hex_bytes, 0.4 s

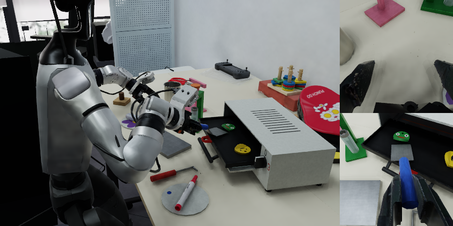R 74 399 771, 63 53 57, 67 0 -74, 15. L -53 478 1115, 79 58 -18, -22 1 -98, 83. Camera 510, 0 42 91, 100 0 0

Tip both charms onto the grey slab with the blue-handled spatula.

8417EA8AE7CD821818FFF800800800800800800000
